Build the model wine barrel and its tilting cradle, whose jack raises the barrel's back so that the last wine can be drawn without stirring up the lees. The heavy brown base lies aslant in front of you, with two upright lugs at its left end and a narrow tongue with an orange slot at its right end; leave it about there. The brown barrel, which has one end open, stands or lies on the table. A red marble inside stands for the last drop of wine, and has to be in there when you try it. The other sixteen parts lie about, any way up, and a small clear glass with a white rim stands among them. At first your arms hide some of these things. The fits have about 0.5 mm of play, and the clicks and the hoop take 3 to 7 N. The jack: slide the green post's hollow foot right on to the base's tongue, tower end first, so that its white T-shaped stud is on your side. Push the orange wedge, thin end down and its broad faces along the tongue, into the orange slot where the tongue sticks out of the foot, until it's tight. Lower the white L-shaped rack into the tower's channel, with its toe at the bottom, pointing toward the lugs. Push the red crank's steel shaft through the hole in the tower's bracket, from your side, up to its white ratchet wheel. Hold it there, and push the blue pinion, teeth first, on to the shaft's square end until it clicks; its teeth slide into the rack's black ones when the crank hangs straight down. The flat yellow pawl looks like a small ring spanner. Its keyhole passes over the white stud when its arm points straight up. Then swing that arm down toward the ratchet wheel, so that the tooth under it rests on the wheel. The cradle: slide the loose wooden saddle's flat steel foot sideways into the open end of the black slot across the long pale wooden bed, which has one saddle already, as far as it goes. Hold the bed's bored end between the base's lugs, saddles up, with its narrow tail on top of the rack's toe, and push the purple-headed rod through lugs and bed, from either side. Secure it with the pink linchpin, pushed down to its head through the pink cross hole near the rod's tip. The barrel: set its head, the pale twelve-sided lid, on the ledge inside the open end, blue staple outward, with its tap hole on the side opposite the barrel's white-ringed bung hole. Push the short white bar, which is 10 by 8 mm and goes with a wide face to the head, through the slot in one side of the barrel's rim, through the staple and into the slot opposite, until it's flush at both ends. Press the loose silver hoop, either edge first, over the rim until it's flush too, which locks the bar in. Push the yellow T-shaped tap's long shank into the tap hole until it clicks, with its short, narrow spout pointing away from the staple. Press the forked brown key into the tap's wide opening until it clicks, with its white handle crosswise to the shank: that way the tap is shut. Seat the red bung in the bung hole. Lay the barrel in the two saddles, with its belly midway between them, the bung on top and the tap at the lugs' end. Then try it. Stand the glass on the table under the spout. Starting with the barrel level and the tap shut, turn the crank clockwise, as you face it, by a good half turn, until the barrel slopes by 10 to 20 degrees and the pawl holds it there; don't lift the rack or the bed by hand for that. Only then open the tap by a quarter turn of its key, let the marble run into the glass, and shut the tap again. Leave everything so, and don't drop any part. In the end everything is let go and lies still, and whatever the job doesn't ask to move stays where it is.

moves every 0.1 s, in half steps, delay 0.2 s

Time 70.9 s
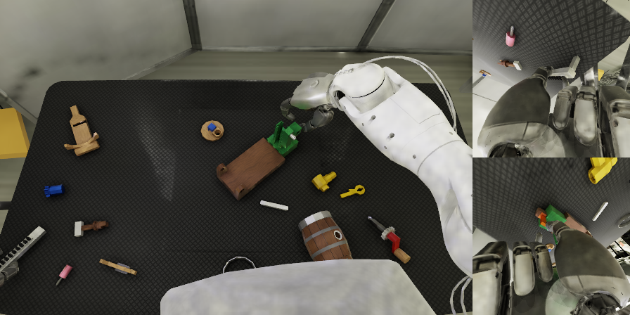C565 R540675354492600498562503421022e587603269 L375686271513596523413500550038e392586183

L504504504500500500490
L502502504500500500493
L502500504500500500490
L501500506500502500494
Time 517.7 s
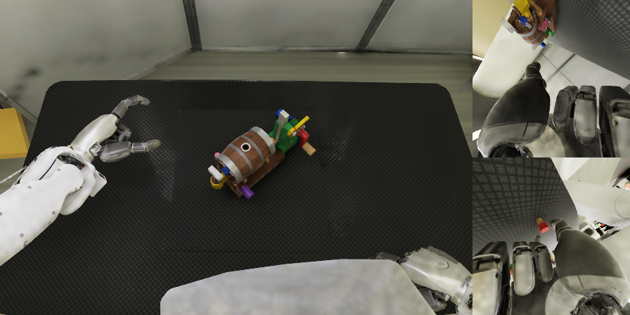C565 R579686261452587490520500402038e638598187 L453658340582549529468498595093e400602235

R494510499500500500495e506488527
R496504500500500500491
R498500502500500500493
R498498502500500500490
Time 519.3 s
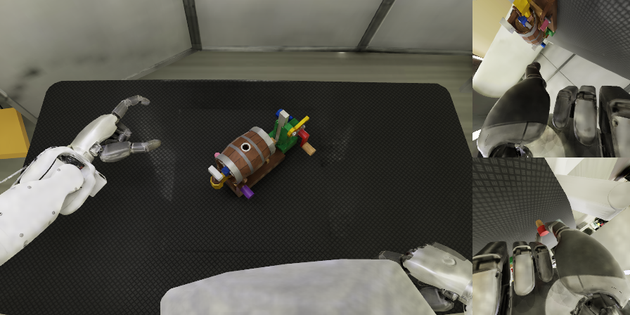C565 R577674261452587490520500402018e636598179 L453658340582549529468498595093e400602235

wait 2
R503496510500500498490e503498506
R509484539501502492490e511490531
R513466575503506486490e521482562
R505448605503506484490e524474588
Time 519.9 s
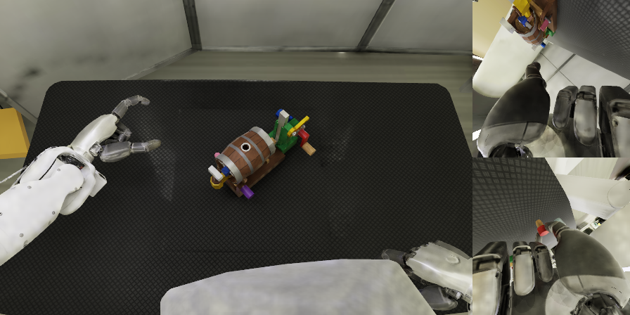C565 R578673263453588490520500402018e636598180 L453658340582549529468498595093e400602235

R485430621506504482490e520470612
R459412627508502483490e511466625
R430404616505498486490e499466630
R405402598505496490490e485470629
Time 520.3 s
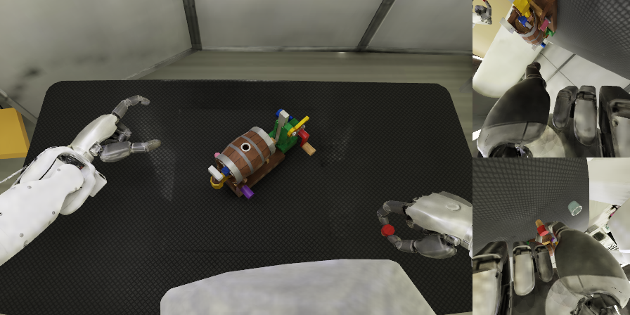C565 R577659287463593495515501401018e640592199 L453658340582549529468498595093e400602235

R397402577507494493490e476470616
R397416547505492494490e471476598
R415436527502492496490e471484574
R447462511e482492545
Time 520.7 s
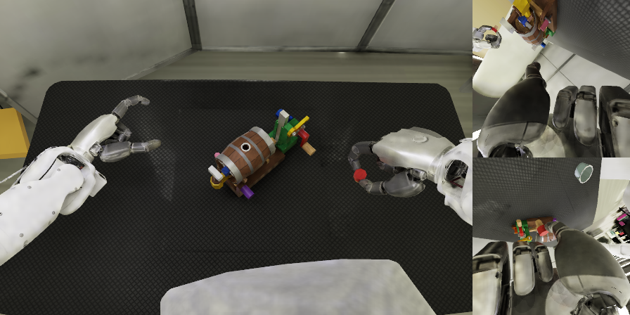C565 R558639306470595498518504402018e637586223 L453658340582549529468498595093e400602235

R480486504e492496517
hold
hold
hold
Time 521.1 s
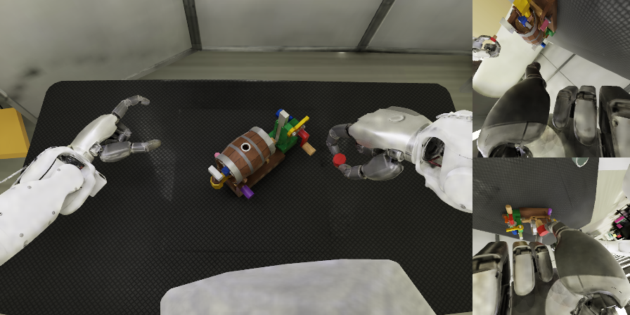C565 R549632308471596498521504402018e633584232 L453658340582549529468498595093e400602235

hold
R491504507e495502510
R471514530500500504490e481506538
R439528555499498508490e460516569
R406542566497496512490e440532591
R380552564497498516490e421548597
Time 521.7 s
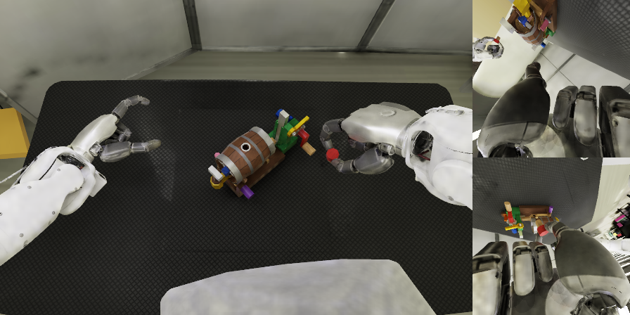C565 R544634313469595498520504402018e630586238 L453658340582549529468498595093e400602235

R365558552494500520490e412560587
R368556539492500519490e411566571
R390546522492500517490e426558548
R429528510495500512490e454536524
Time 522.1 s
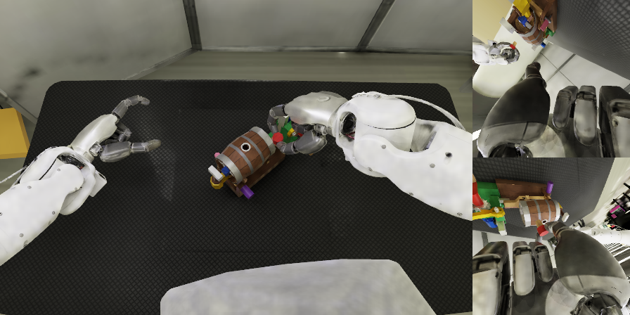C565 R520645326458590495520504402018e615595255 L453658340582549529468498595093e400602235

R472510502e481514508
R494502499
hold
hold
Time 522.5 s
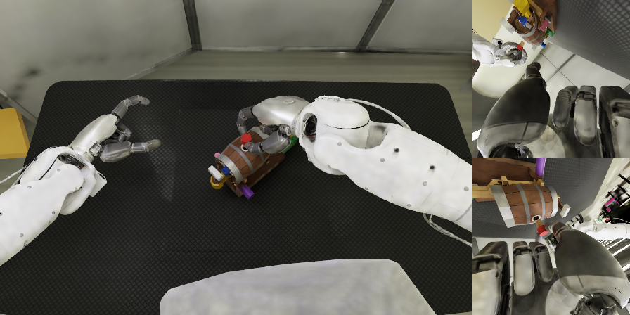C565 R507650328451587492520502402018e606602261 L453658340582549529468498595093e400602235

hold
R502502502
R502506502502502502490
R500508500
R502506498
R500506500
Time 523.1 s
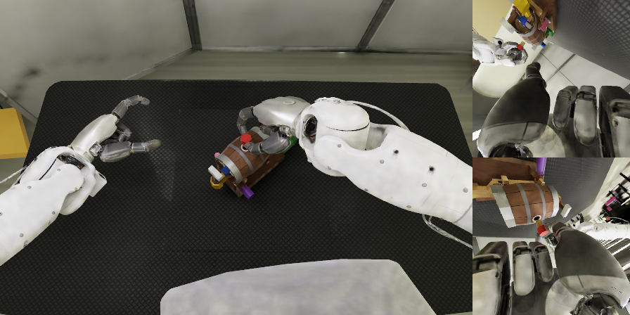C565 R507650328451587493519503402018e606602261 L453658340582549529468498595093e400602235

R500508500
R500508500
R500504500
R500506500
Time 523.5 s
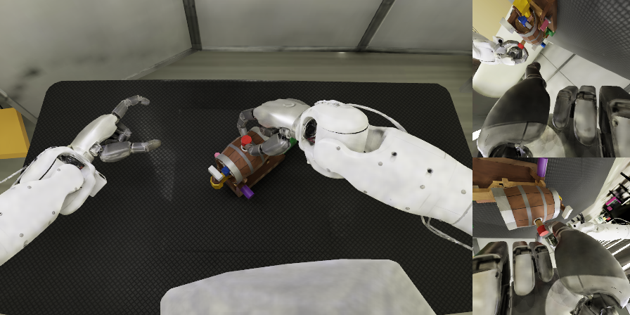C565 R507652328451587493519503402018e606603261 L453658340582549529468498595093e400602235

R500508500
R500508500
R500506500
R500506500
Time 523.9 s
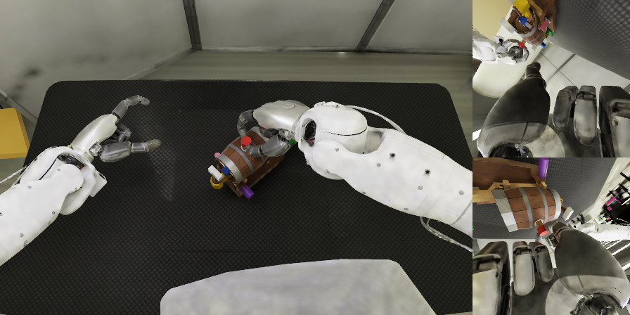C565 R507653328450587493519503402018e606604261 L453658340582549529468498595093e400602235

R500506500
R500508500
R502508500
R502506500
